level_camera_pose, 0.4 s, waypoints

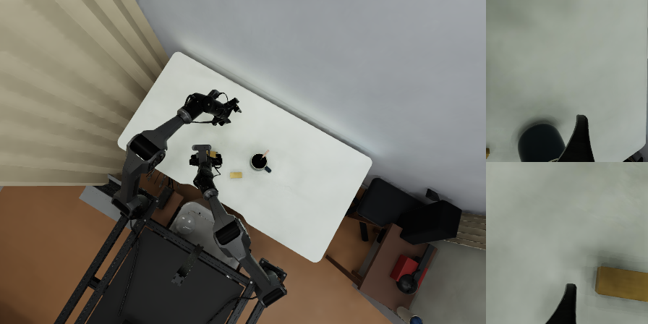R -164 1106 142, -5 85 52, 100 3 3, 83. L -38 1002 300, 48 87 6, 70 -43 57, 59. Camera 1189, 0 100 10, 100 0 0
R459776285495585552600503503083 L491750325548587506570457557059

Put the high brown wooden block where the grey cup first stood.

R461782285504588547600501491082 L489750328549587511571454553060
